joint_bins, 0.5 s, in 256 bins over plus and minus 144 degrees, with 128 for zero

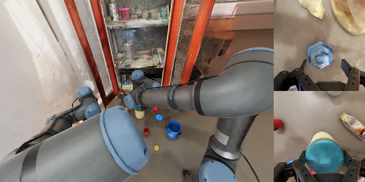R joints -37 -104 -109 -57 90 279, 430 64 108, 1 1 -100, 73 69 1, 81. L joints -51 -66 -146 -59 90 -111, 287 342 85, 0 0 -100, 51 86 0, 78. Camera -112 -9 744, 75 12 -65, 11 -99 -6

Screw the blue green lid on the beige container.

128 128 128 128 128 126 118 128 128 128 128 128 128 229
